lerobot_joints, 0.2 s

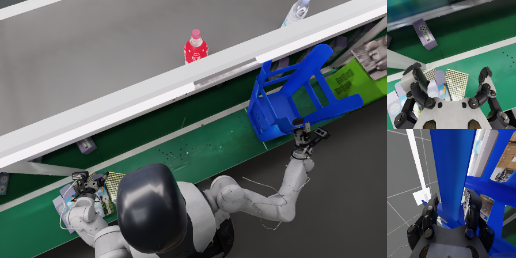R joints 39 47 -31 -68 112 -38 73, 149 -734 434, 76 -11 64, 63 -11 -77, 62. L joints 110 -79 -123 -133 51 -30 -61, 354 349 222, 78 -22 -59, -28 -96 -2, 120. Camera 101 -136 1336, 24 -10 -97, -40 -92 0
{"right_j1.pos": 39.5, "right_j2.pos": 47.4, "right_j3.pos": -31.2, "right_j4.pos": -67.9, "right_j5.pos": 111.6, "right_j6.pos": -37.6, "right_j7.pos": 73.1, "right_grip.pos": 52, "left_j1.pos": 109.7, "left_j2.pos": -79.3, "left_j3.pos": -122.7, "left_j4.pos": -133.3, "left_j5.pos": 51.1, "left_j6.pos": -30.3, "left_j7.pos": -61.1, "left_grip.pos": 100}

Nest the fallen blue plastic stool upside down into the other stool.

{"right_j1.pos": 42.2, "right_j2.pos": 53.1, "right_j3.pos": -31.1, "right_j4.pos": -66.6, "right_j5.pos": 109.5, "right_j6.pos": -39.8, "right_j7.pos": 73.3, "right_grip.pos": 52, "left_j1.pos": 109.7, "left_j2.pos": -79.3, "left_j3.pos": -122.7, "left_j4.pos": -133.3, "left_j5.pos": 51.1, "left_j6.pos": -30.3, "left_j7.pos": -61.1, "left_grip.pos": 100}
